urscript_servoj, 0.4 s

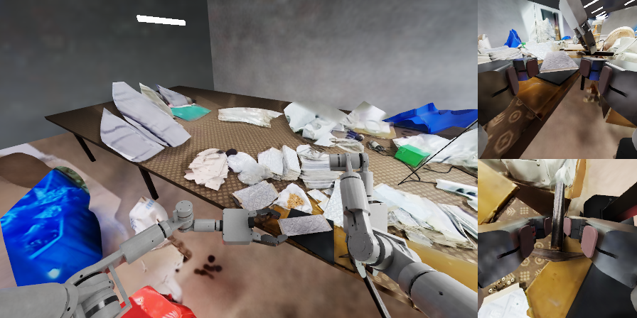R joints 150 -90 -68 -48 144 -136 -30, 319 -511 28, -55 -3 -83, -5 100 0, 36. L joints -113 -93 135 -61 -103 45 101, 502 -210 65, 7 -99 -13, -99 -6 -13, 77. Torso joints 255. Base. Camera 57 1 771, 82 -1 -58, -1 -100 0
servoj([2.6129, -1.5734, -1.1839, -0.8382, 2.5158, -2.3666, -0.5267]) # right
rq_move(164) # right
servoj([-1.9758, -1.6276, 2.3567, -1.0723, -1.7894, 0.7797, 1.7650]) # left
rq_move(62) # left
set_torso([0.255])
set_base([0.000, 0.000, 0.0000])

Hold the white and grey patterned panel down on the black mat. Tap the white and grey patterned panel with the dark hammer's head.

servoj([2.6070, -1.5738, -1.1765, -0.8310, 2.5208, -2.3571, -0.5311]) # right
rq_move(146) # right
rq_move(72) # left
set_base([0.000, 0.000, -0.0001])
